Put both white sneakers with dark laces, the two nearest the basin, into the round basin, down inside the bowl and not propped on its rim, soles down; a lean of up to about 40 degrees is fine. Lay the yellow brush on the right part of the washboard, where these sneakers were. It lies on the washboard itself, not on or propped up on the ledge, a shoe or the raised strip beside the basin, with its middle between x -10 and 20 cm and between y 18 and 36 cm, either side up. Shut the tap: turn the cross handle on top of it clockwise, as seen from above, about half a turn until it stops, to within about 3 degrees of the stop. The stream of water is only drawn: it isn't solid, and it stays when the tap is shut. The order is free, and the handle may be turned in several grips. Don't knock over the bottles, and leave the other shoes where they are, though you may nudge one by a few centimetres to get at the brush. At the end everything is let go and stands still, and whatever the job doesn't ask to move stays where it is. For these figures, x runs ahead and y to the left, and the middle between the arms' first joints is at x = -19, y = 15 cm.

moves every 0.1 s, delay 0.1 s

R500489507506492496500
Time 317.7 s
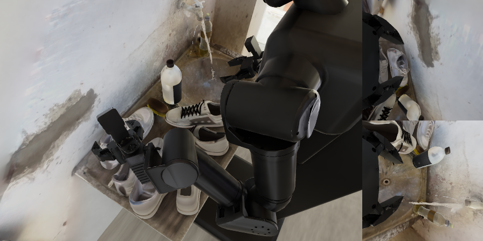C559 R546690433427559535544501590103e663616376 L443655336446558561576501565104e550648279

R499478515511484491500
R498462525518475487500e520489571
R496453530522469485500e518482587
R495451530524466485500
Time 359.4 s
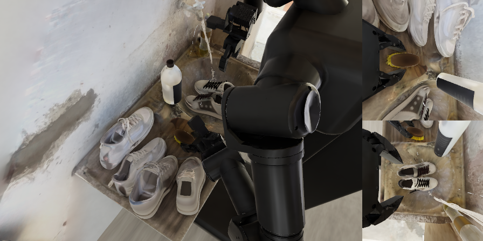C559 R554684434500600500557500582102e620580469 L506726364455576547570497571065e550637258

hold
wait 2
L501490499
L503480498
L503467496501500501509
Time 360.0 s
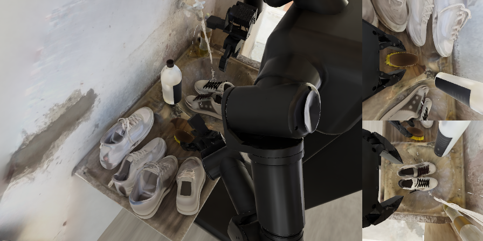C559 R554684434500600500557500582102e620580469 L506721365455575548570497571065e550636257

L502460495502500501509
L496453496504501504526
L490450497505501508522
L491462497504500507525e506486487
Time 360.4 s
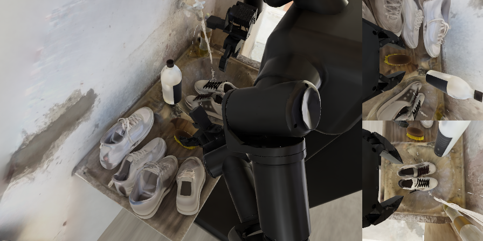C559 R554684434500600500557500582102e620580469 L503702364450569552570498571088e550631251

L495474498503500504516e508490492
L500489498501500501509
L501497499
L501502498
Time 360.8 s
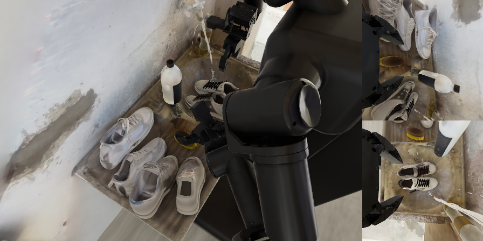C559 R554684434500600500557500582102e620580469 L502695364447566554570499571103e551628248

L501501498
L501501498
L501501499
hold
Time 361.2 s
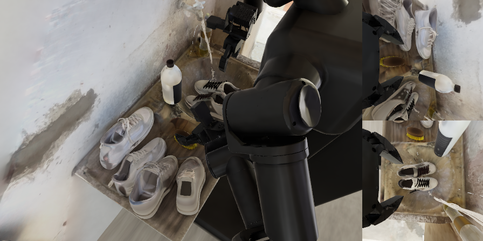C559 R554684434500600500557500582102e620580469 L502695364447566553570499571103e551628248

hold
hold
hold
hold
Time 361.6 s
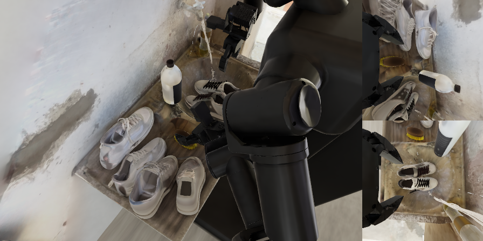C559 R554684434500600500557500582102e620580469 L502695364447566553570499571103e551628248

hold
hold
hold
hold
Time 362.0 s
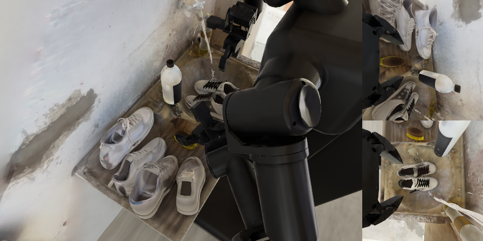C559 R554684434500600500557500582102e620580469 L502695364447566553570499571103e551628248

done
